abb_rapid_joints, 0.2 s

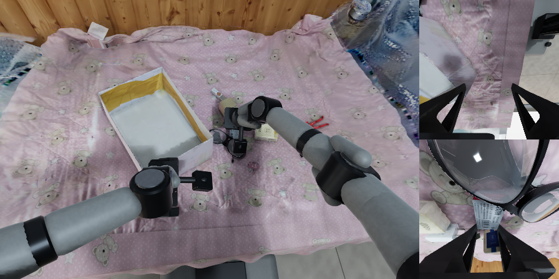R joints -50 -1 -57 -33 -90 -34 -31, 581 -53 21, 36 0 -93, 8 100 3, 38. L joints -54 72 -74 -142 -6 59 -58, 302 170 167, 0 -2 -100, -100 0 0, 89. Camera 116 117 856, 43 -8 -90, -6 -100 6
T_ROB_R: MoveAbsJ [-50.3,-1.3,-56.7,-33.2,-89.8,-34.4,-30.9], vmax, fine, tool0;
T_ROB_R: g_MoveTo 37.9;
T_ROB_L: MoveAbsJ [-53.8,72.1,-73.7,-142.4,-6.0,58.8,-57.8], vmax, fine, tool0;
T_ROB_L: g_MoveTo 88.9;

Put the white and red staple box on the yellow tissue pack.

T_ROB_R: MoveAbsJ [-55.1,5.6,-63.5,-40.6,-78.7,-33.5,-35.1], vmax, fine, tool0;
T_ROB_R: g_MoveTo 25.3;
T_ROB_L: MoveAbsJ [-53.8,71.7,-73.8,-142.5,-6.1,59.4,-57.8], vmax, fine, tool0;
